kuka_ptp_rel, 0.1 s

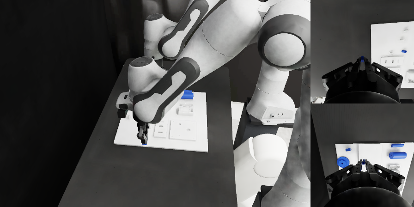R joints -3 14 -1 -136 1 149 39, 508 -281 88, 0 1 -100, -100 -3 0, 12. L joints -5 14 -14 -133 7 146 -68, 491 83 102, -1 1 -100, -2 -100 -1, 9. Camera 345 798 880, 11 -76 -64, -99 -15 0

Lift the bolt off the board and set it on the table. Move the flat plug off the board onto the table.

R: PTP_REL {A1 -0.85, A2 -0.41, A3 -0.36, A4 -0.46, A5 0.10, A6 0.09, A7 -1.29}
R: GRIP(0.1)
L: PTP_REL {A1 0.55, A2 -1.22, A3 0.36, A4 -1.68, A5 -0.56, A6 0.54, A7 1.23}
L: GRIP(0.1)
